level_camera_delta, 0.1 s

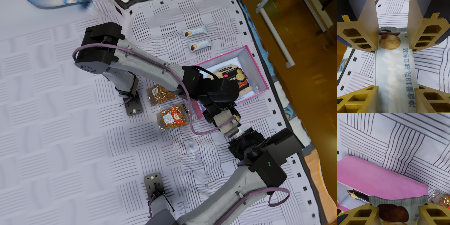R 246 639 17, 13 93 35, -76 32 -56, 30. L 214 644 62, 64 58 -51, -76 34 -56, 29. Camera 804, 0 99 16, 100 0 0

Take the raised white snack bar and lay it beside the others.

R500500500500500500529 L500500500500500500496
